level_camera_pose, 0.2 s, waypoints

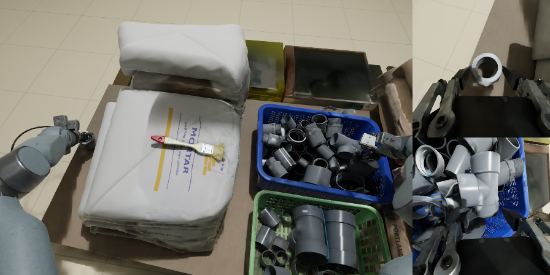R 619 867 506, -5 87 50, 36 -45 82, 69. L -565 977 622, -12 83 55, 98 1 20, 69. Camera 1036, 0 84 54, 100 0 0
R655717376495587550536455582069 L359744405488583555598501520069

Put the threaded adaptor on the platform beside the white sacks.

R655718377495587550536455582068 L359745405489583555598500520028
